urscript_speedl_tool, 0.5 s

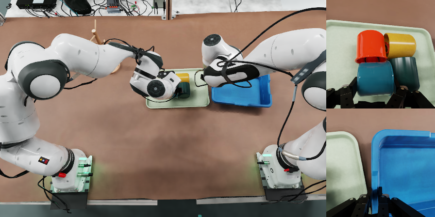R 262 975 533, 21 98 -2, 97 -22 -11, 15. L 28 980 489, 21 88 42, 98 -21 -4, 70. Camera 1043, -2 93 37, 100 2 0

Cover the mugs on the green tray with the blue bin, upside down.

speedl(in_tool([0.000, 0.001, -0.005, 0.00, 0.00, 0.00]), a=5) # right
rq_move(255) # right
speedl(in_tool([0.001, 0.000, -0.001, 0.00, 0.00, 0.00]), a=5) # left
rq_move(154) # left
